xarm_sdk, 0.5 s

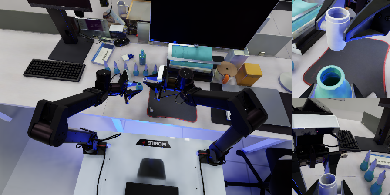R 286 55 207, 15 99 -4, 98 -14 14, 23. L 279 92 149, 31 -91 -26, -95 -32 0, 38. Camera -156 32 819, 49 2 -87, 7 -100 1
right.set_servo_cartesian([286.1, 55.5, 206.9, 104.6, -81.7, 157.1])
right.set_gripper_position(227)
left.set_servo_cartesian([278.5, 91.9, 149.0, 179.0, -74.7, -70.2])
left.set_gripper_position(366)

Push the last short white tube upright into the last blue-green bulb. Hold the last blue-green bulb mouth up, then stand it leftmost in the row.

right.set_servo_cartesian([279.2, 71.1, 215.9, 80.2, -72.6, 189.7])
right.set_gripper_position(0)
left.set_servo_cartesian([278.6, 91.9, 149.0, 179.4, -74.8, -70.6])
left.set_gripper_position(0)
